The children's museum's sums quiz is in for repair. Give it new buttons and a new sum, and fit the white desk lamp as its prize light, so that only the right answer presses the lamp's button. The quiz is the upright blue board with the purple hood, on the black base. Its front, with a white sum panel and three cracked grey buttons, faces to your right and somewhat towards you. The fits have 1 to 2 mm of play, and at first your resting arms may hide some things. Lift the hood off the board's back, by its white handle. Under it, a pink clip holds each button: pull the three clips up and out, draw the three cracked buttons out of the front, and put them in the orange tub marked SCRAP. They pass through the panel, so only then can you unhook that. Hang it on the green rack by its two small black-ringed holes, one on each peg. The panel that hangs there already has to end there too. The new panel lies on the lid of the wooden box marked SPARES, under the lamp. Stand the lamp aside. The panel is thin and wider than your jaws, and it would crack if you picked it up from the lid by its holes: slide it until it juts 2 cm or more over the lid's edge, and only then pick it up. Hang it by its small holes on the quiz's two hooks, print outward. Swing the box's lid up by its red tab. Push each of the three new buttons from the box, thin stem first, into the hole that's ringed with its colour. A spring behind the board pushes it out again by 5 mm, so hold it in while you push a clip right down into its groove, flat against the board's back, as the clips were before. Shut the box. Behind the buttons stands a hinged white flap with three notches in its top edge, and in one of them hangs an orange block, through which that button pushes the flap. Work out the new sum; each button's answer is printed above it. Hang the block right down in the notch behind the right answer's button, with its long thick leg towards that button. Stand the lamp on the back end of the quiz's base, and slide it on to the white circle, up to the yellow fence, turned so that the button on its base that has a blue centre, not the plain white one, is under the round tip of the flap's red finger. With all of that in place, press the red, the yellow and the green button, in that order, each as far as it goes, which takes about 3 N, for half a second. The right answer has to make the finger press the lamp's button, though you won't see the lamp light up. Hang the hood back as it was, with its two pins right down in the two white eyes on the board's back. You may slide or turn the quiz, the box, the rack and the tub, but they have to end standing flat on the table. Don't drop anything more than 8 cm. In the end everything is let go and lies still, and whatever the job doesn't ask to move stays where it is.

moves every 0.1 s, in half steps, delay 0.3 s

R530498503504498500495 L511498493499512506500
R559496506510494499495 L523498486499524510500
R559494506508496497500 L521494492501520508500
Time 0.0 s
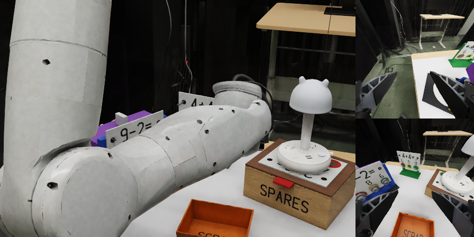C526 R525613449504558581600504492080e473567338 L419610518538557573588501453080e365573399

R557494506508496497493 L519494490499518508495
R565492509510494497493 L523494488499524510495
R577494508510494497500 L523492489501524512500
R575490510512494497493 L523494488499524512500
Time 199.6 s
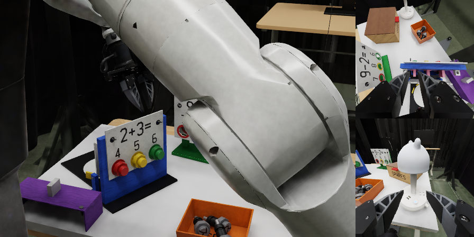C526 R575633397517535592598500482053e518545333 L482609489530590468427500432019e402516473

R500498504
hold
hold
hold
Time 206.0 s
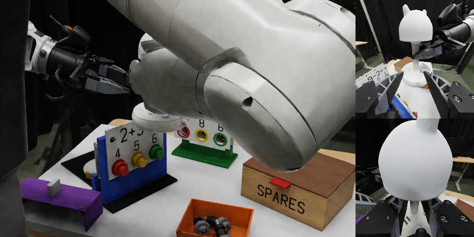C526 R493581460492536593600501508022e522535328 L477585461594531484483501401050e347528464

R500492504
R500492504
R500494504
R498494504
R498494504
R500492504
R500492502
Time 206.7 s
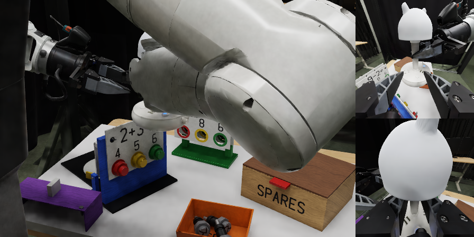C526 R492581460492535593600501508022e522535329 L477585461594531484483501401050e347528464

R500494502
R498494502
R498494504
R500494504
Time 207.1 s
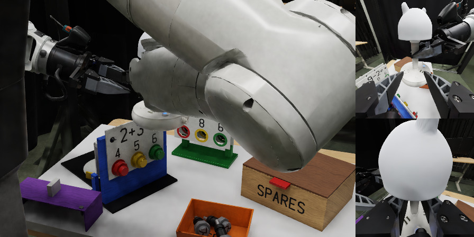C526 R492581460492535593600501508022e522535329 L477585461594531484483501401050e347528464

R500492504
R500492504
R500492502 L525508493
R500492502 L549516489
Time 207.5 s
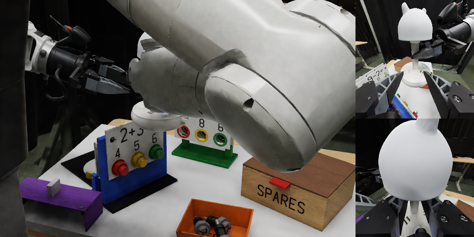C526 R492581460492535593600501508022e522535329 L477585461594531484483501401050e348528464

R498494502 L537512490
R498494504 L530508497
R500492504 L532510499
R500492504 L534508494
R500492504 L518506498
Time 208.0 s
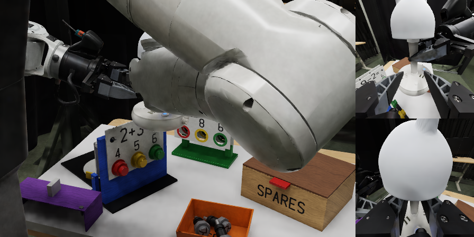C526 R492581460492536593600501508022e522535329 L485587459594531484483501402050e354531466

R498494502 L514504500
R500494502 L516504500
R500494502 L518504498
R500492504 L514504500
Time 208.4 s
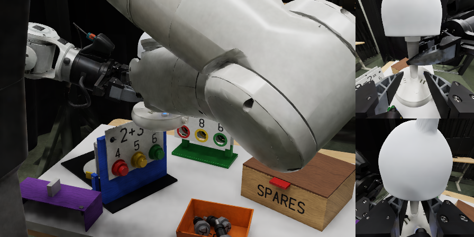C526 R492581460492535593600501508022e522535329 L490589458594531484482501402050e358533467

R500492504 L514504500
R500492504 L514504500
R498492504 L512504501e508514495
R498492504 L506502501500500500460e502512496
